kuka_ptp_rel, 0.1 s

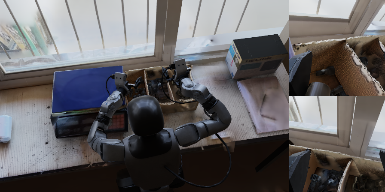R joints -29 -66 0 -27 92 39 -35, 368 -186 238, 94 15 -31, 15 -99 -2, 80. L joints -46 29 -28 4 -61 26 8, 408 -9 144, 76 -62 -19, -53 -77 35, 80. Camera -373 104 1319, 49 -11 -86, -21 -98 0

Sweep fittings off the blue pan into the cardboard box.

R: GRIP(79.8)
L: PTP_REL {A1 -0.59, A2 -1.43, A3 -0.55, A4 -0.03, A5 0.27, A6 0.05, A7 1.49}
